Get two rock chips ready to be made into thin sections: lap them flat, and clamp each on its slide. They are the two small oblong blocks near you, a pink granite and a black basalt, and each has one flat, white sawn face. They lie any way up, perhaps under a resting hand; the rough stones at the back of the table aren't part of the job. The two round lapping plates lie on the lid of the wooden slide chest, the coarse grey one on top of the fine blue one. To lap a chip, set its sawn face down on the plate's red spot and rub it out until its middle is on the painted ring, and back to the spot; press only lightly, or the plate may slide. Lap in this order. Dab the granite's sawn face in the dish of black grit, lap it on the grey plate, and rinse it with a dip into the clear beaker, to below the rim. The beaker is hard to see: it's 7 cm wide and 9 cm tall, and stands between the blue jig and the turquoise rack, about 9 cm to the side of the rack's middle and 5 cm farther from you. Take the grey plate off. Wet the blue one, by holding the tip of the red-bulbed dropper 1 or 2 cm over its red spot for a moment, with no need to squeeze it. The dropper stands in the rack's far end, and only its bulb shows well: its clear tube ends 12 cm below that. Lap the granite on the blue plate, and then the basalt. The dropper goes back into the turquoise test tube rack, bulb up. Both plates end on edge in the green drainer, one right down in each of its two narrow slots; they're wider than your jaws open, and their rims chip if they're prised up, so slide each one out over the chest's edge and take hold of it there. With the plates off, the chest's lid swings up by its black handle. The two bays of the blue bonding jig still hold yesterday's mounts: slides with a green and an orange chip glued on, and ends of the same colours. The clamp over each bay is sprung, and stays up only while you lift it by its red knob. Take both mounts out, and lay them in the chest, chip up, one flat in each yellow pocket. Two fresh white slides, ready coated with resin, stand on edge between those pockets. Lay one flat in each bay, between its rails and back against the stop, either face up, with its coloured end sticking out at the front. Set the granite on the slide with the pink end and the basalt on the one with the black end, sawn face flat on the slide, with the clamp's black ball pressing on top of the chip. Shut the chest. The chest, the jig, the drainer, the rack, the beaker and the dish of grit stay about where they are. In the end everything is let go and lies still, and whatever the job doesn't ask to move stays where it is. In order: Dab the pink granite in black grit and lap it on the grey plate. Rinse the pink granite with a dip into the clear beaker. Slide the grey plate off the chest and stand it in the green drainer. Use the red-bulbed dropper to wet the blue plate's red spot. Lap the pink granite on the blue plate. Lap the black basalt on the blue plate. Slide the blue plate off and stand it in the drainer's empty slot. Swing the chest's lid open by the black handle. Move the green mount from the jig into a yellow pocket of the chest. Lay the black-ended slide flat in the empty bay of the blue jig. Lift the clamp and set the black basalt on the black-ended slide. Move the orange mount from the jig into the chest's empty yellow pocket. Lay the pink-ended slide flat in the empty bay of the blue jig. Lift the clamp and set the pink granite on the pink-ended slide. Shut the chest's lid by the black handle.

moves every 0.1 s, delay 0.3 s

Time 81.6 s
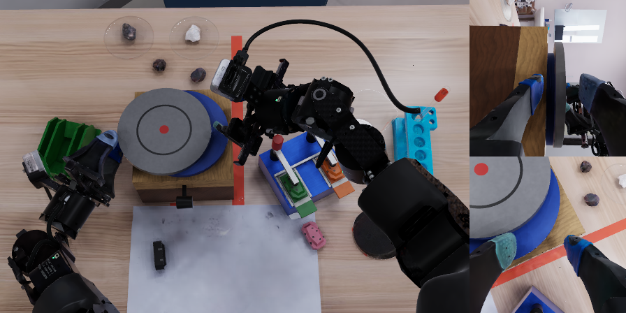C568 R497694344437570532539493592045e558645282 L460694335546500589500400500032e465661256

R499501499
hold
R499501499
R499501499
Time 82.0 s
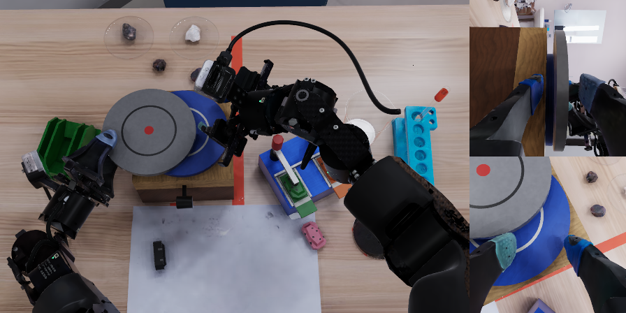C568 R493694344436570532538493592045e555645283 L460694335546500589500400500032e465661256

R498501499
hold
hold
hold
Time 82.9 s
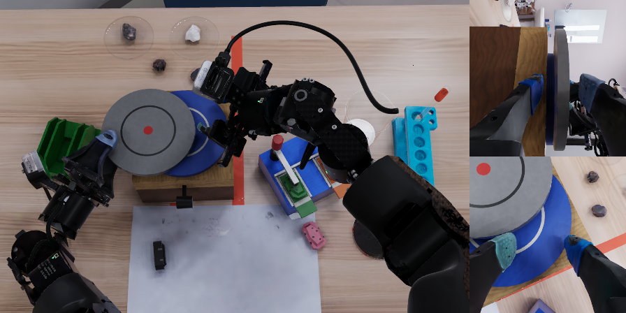C568 R492693343436570531537493593045e556645282 L460694335546500589501400500025e465661257

R565488497504526507500 L488493499499499500492
R565496495506530509500 L476485499500499500492
R566501493506531510500 L469468500500502509492
R566500493505530509500 L468457500499504517492
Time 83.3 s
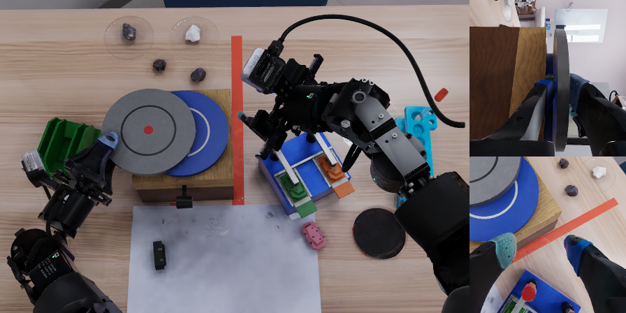C568 R511685345440567544553492584045e570646275 L460694335547501589501400501009e465661256

R568499494505531509500 L478453502500507529492
R568499495505531509500 L488458501499509535492
R569501494505531508500 L494460502499511537492
R569500494505532508500 L494461504499510536492e468495495
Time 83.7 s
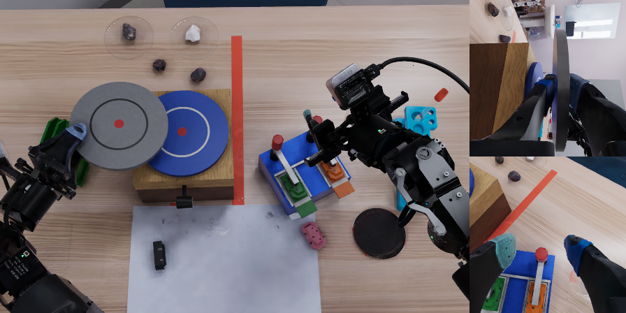C568 R537684344457555572584496553045e582647258 L450683334549511587515401504009e463662255

R564500494504529507500 L491466506499510536492e459491496
R559500495504526506500 L490471506499511537492
R546500496504520504500 L484482509498511536492
R534501496502515503500 L479485514499511535492
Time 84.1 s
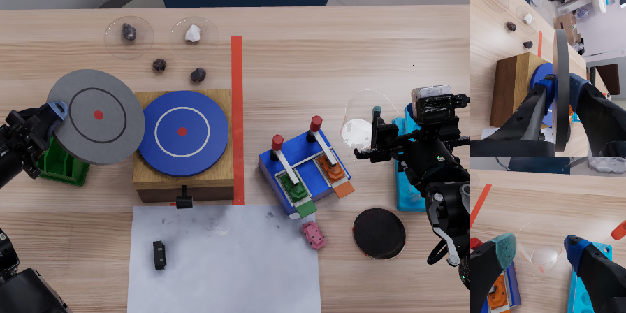C568 R563684343486546588599506513045e586646247 L447669335548539578561421503009e455660254

R515501498501507502500 L476498515498510536492e463475508
R507500499501503501500 L478509513498510535492e468477503
R502500500 L484523508497510535492
R503500499 L490530505496510533492
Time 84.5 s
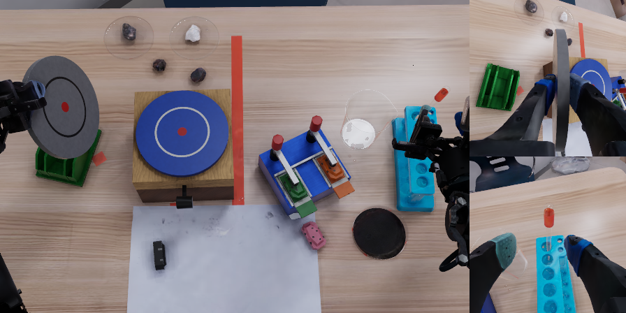C568 R579684342505542591599512489045e585647243 L439663338533564570591460494009e442654257

R503499500 L497531504497508525492
R503499500 L498529503499506518492
R502499500 L500524502500503508492
L502521500
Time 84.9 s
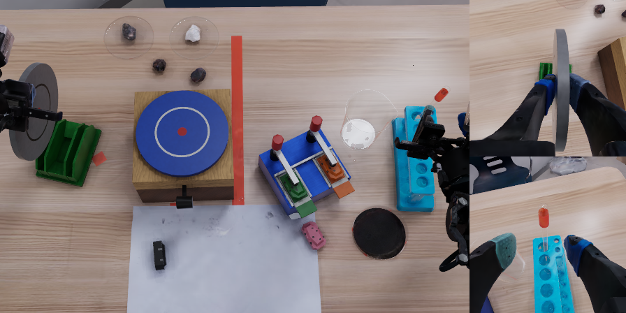C568 R579684342507541591598512487045e585647243 L433673341508577563598505481009e435649257

L501512500
L500504500
hold
hold
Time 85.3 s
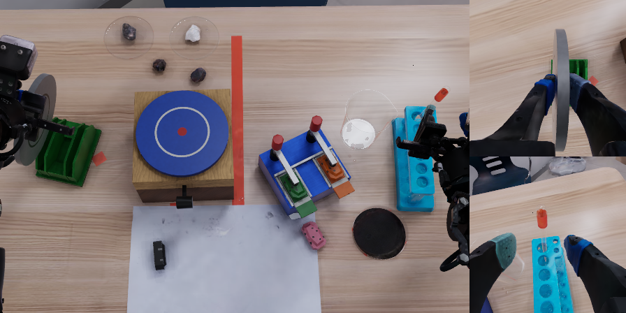C568 R580684342507541591598513487045e585647243 L432681341502579562596515478009e435650256

hold
L502501502502500501492
L503503503502500502492
L504504502
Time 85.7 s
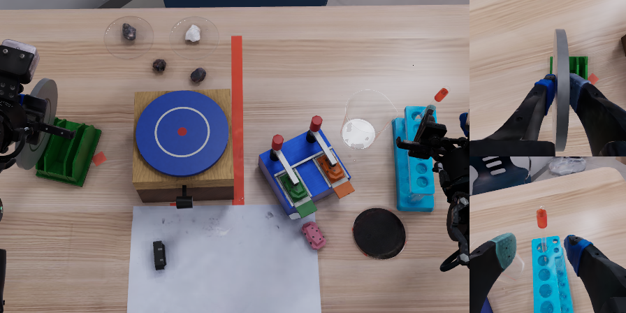C568 R580684342507541591598513487045e585647243 L432682341502579561596515478009e435650256

L504504501
L502503500
L503501499500499498492
L499501500499499496492
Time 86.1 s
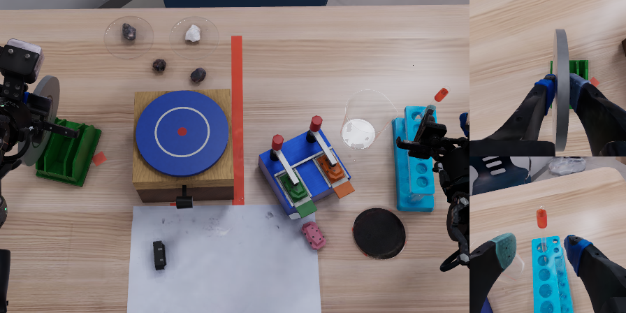C568 R580684342507541591598513487045e585647243 L433683342501578563596517478009e436651256

L496502502499500495492
L492503502499500495492
L494503500499499497492
L493504500499499497492
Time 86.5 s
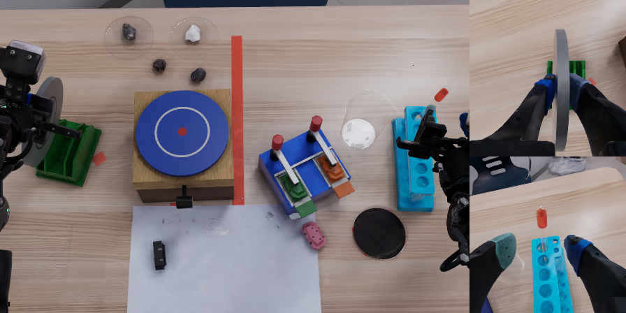C568 R580684342507541591598513487045e585647243 L434683342503578563596515478009e436651256

L493506500498499497492
L491507499497499496492
L490508499497499496492
L491508498498499497492
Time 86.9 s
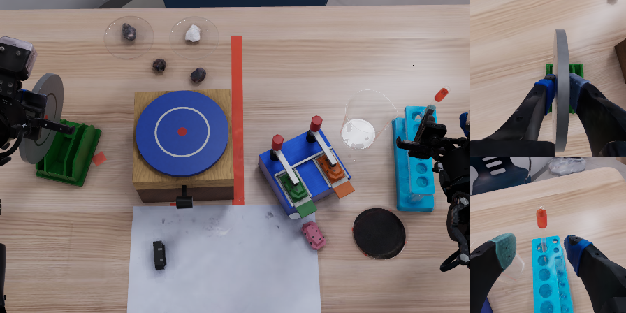C568 R580684342507541591598513487045e585647243 L433683344508577563597509477009e436650258

L492511497497498498492
L492513496496499498492
L492515496495499498492
L500500500500500500492
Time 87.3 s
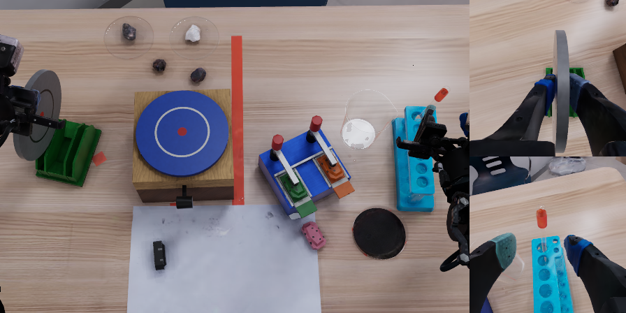C568 R580684342507541591598513487045e585647243 L431683345513576564597503477009e435649259

L500500500500500500492
L502497502
L501497503
L501497503
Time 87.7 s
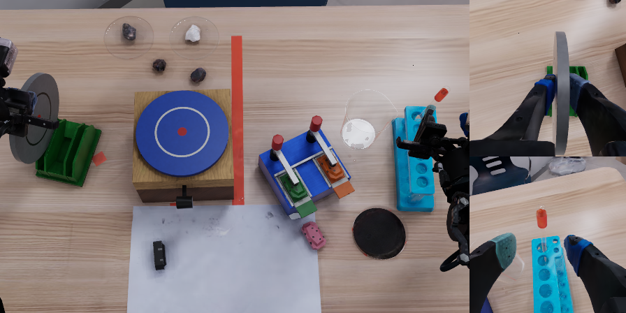C568 R580684342507541591598513487045e585647243 L429685345514577563597501477009e435648260

L501497502
L501500501
L501504500500500499492
L501507499
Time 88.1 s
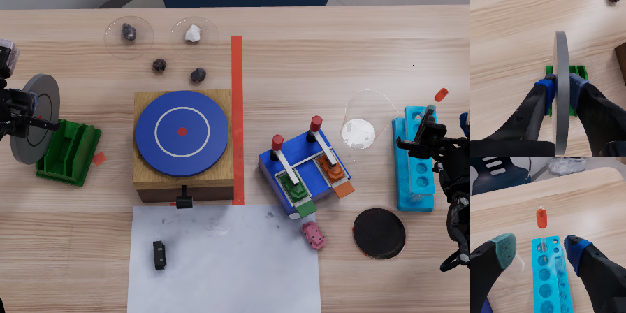C568 R580684342507541591598513487045e585647243 L429685345514577563597501476009e435649260

L502508498498500500492
L501508498
L501509497
L501509497498500499492e495497498
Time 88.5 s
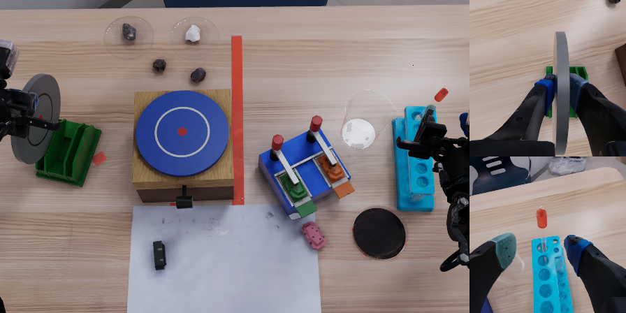C568 R580684342507541591598513487045e585647243 L429686345514576563597501477009e435649260

L500508497e495496499
L501510496
L501507498
L501508498498500500492
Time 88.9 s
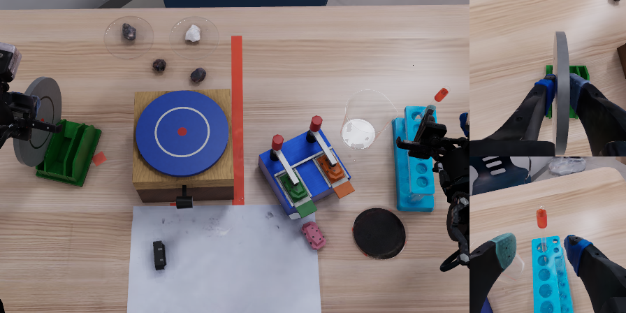C568 R580684342507541591598513487045e585647243 L429688345514577562597500478009e435648260

L500509498
L500509497
L501504499
L501502499
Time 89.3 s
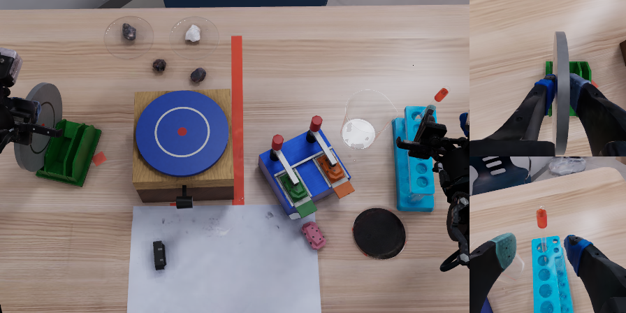C568 R580684342507541591598513487045e585647243 L429691344514578561597500478009e434648260

L501502499
hold
R499504509499500499494
R499508518499499499494
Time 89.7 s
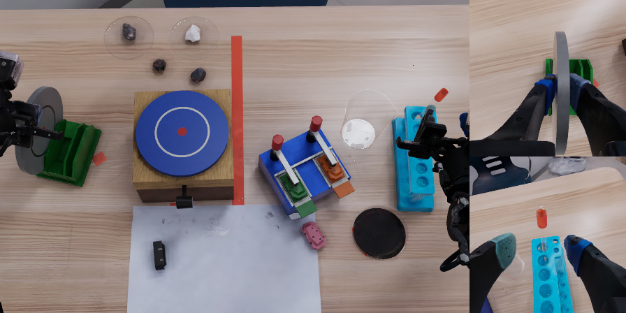C568 R580684342507541591598513487045e585647243 L429692344514578561597500478009e435648260

R498507520500499500489
R500507515499500500489
R500506512499500500489
R499505512500499500489
R498503508500499500489
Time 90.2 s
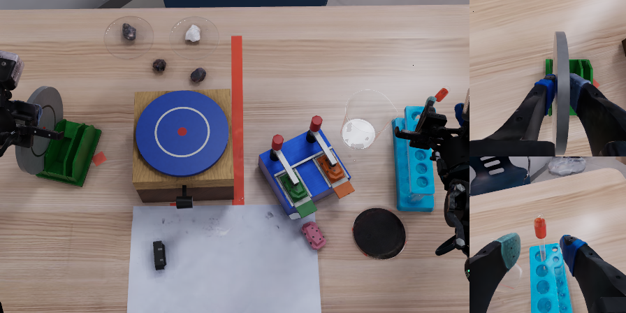C568 R580687347507542590598512486035e583649248 L429692344514578561597500478009e435648260

R498501504500500500489
R498500502500500500489
R498500501500499500491
R498500501500499499493
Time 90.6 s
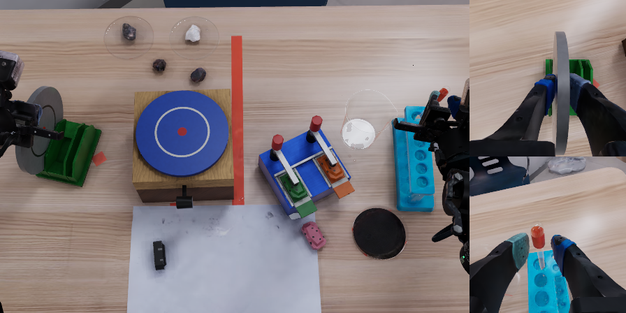C568 R581688350507542590598512486019e581650251 L429692344514578561597500478009e435648260

R499500501500500499495
hold
hold
R499500500500500500504
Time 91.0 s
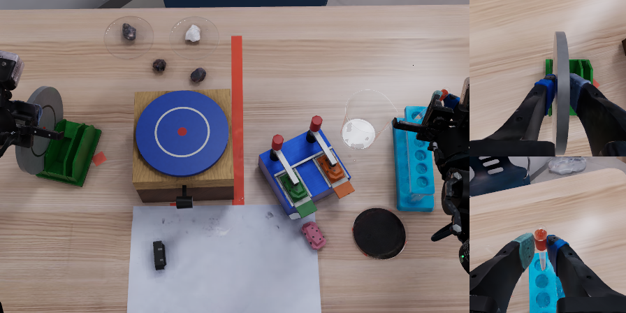C568 R580688350507542590598512487011e581650251 L429692344514578561597500478009e435648260

R499489499500500500490 L501500500500500500524
R499477499 L500500500500500500524
R499457500 L496486490500499500519
R503447499 L492472479
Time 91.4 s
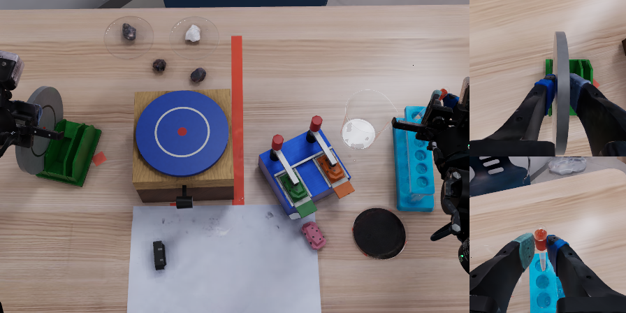C568 R580688351507543590598512487011e582649251 L429692344514578561597500478011e434648259

R488446499502497499491 L497466467505498501500
R474452498502494499491 L509470459510499500500
R451467496502488499491 L524480445514500498500
R439475495502485498491 L530483440517500498500
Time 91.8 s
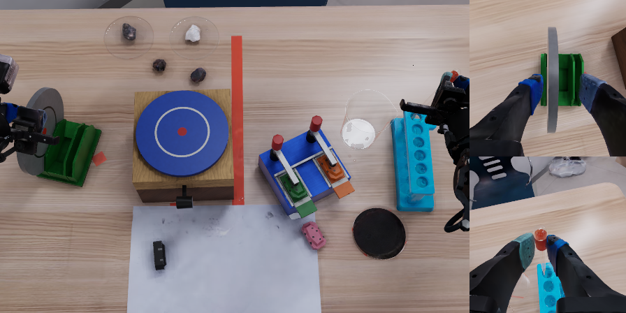C568 R579672350507543590598511487011e586646250 L429686339516577562597498478032e433648253

R431484492501484498491 L533488434517499497500e523490412
R431483493502485498491e485512513 L534493431518499497500e537482412
R431484493502485498491e481514516 L531499433516499497500
R431485493502485499491 L530504438513499497500
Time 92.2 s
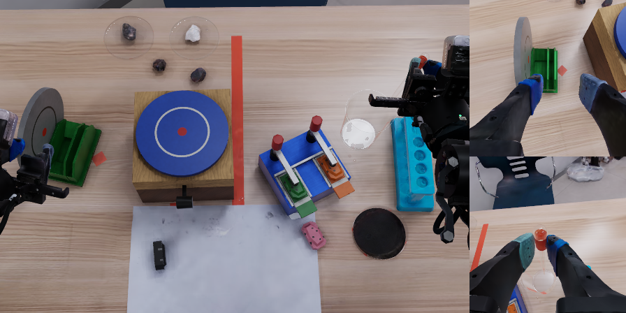C568 R561661348494542591600509502011e587644252 L439677321519561577597499477032e434648227

R432489492501484499491 L521505455509499498500
R432492492501484499491 L516506468506499498500
R433496492501485498491e468513519 L508504484
R433499493501485498491e463513518 L502504493
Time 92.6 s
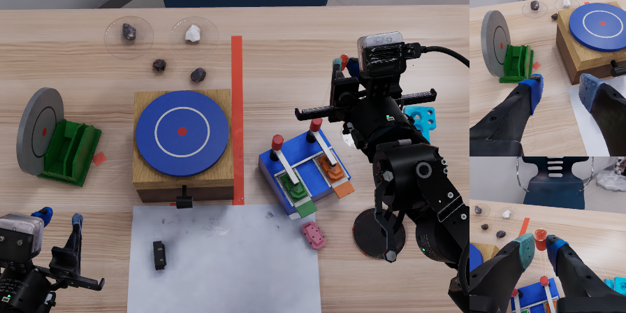C568 R534656345477541588597506522011e579649259 L451676298519540590598500479032e450641201

R432503492500485498491 L499502498
R434504492501485498491 L499502499
R442504493501487498491
R451504495501489498491
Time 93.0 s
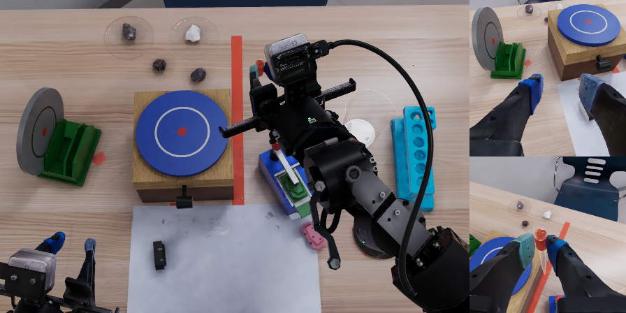C568 R507655342461540582591503542011e568653266 L455676292520535592598499479032e456637196

R469509497500493499491
R483515498500496499491
R495513499
R498507499
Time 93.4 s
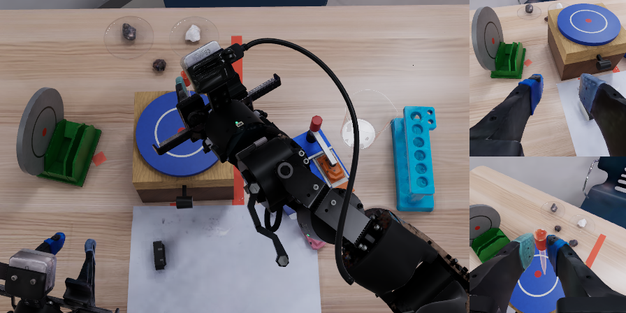C568 R486656339448541575582501557011e557654272 L455676292520535592598500479032e456637196

R499501499
hold
hold
hold
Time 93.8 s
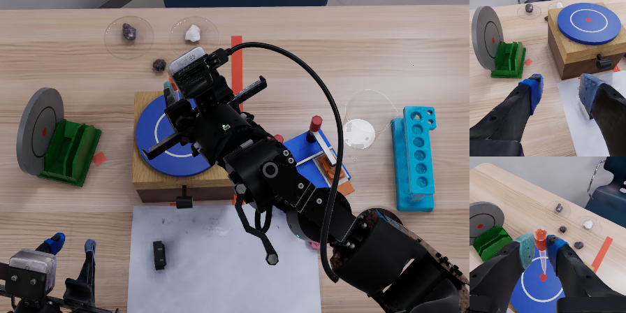C568 R483659339447541574581499558011e555654272 L455676292520535591598500479032e456637196

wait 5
R513492502500503500491
R527483504500506500491
R549485508500511501491
R563492508500514501491
R569497508500515500491
R568497507500514500491
R568498508500514501491e525499475
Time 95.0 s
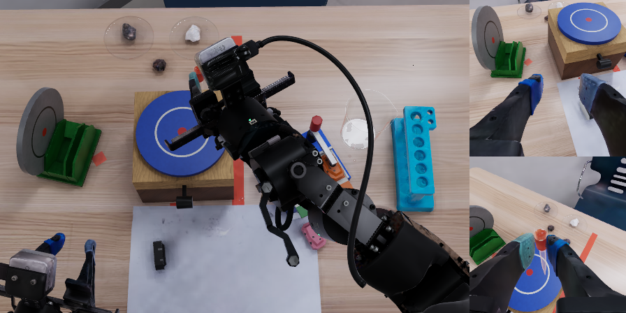C568 R495655340453540579586500551011e561653270 L455676292520535591598500479032e456637196

R569500508500515501491e521499474
R568505507500515500491
R569507507500514499491
R568511507499514499491
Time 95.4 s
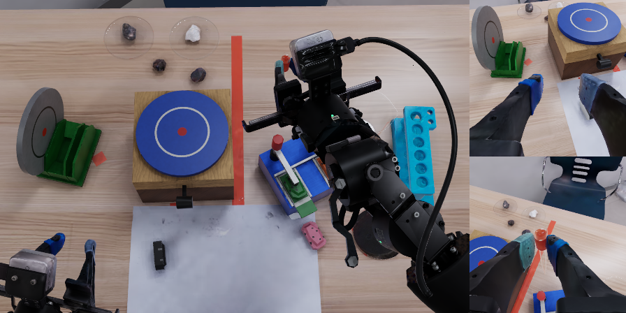C568 R522654344470541586594501533011e573652262 L455676292520535591598500479032e456637196

R569513507499515499491
R568515506499515500491
R569515506500515500491
R560516506500513500491
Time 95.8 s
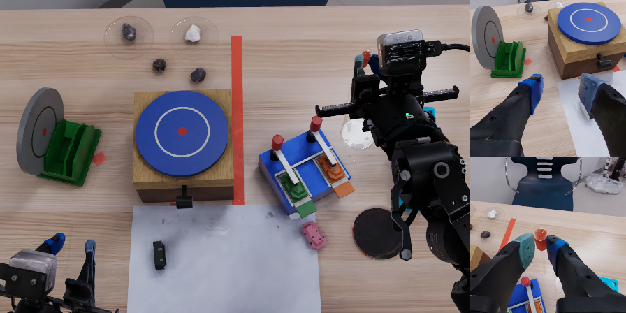C568 R548657347486541590599501515011e580650254 L455676292520535591598500479032e456637196

R551518505499511499491
R529522502499506500491
R514524500499503500491
R504516499
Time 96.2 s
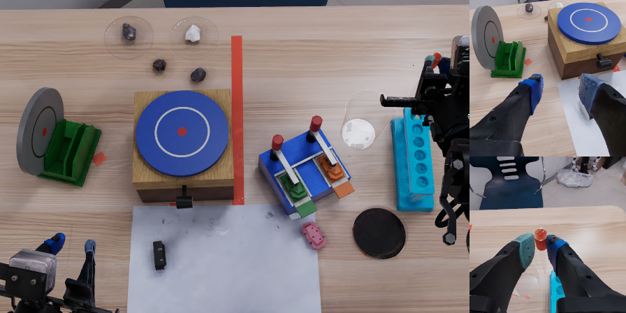C568 R571663350503540591600501497011e583648250 L455676292520535591598500479032e456637196

R501507500
Re496503500
hold
hold
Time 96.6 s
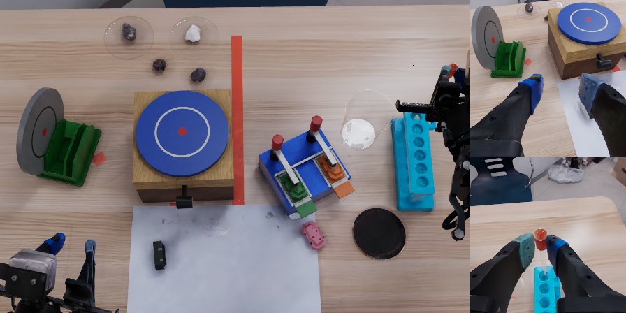C568 R577670350507541591600501492011e583649249 L455676292520535591598500479032e456637196

hold
hold
R500503499
R501506499500500502491
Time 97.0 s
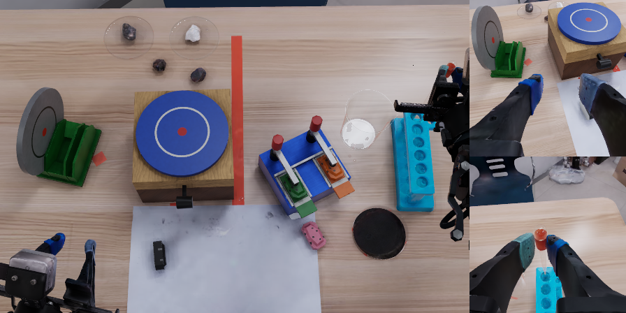C568 R577670351506541591600501493011e582650249 L455676292520535591598500479032e456637196

R500506499
R500506500
R499506500
R498507500
R498508500
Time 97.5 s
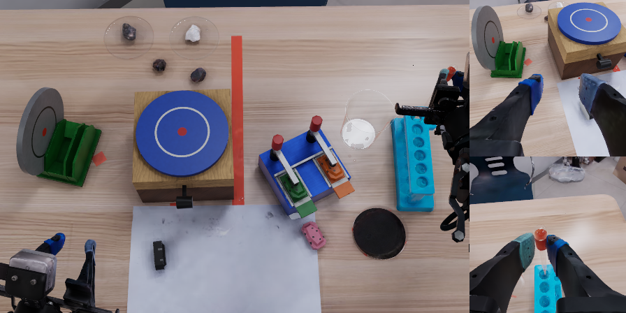C568 R577672350506541591600501493011e582650249 L455676292520535591598500479032e456637196

R498508500
R498508500
R497508500
R497508500
